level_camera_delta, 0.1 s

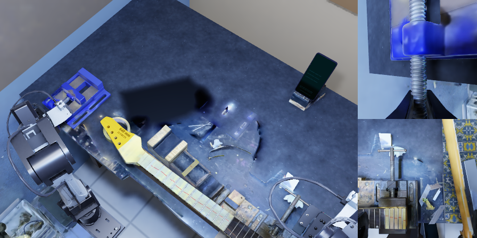R 327 845 180, 26 90 36, 78 2 -62, 98. L -447 1110 617, -20 69 69, 57 66 -49, 13. Camera 1150, 0 88 48, 100 0 0

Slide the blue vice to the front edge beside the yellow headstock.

R500500500 L488500495497492504487
